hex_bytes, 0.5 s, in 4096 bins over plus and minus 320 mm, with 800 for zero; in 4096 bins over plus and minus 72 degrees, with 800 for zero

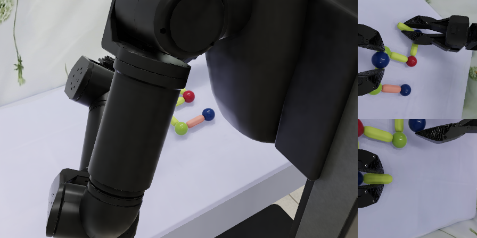R -60 805 944, -56 73 -40, -58 1 81, 18. L -45 758 818, 45 71 54, 76 1 -65, 34. Camera 823, 0 70 71, 100 0 0

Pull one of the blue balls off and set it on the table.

800800800800800800EAC6F2ACF77582A8087D3BF8
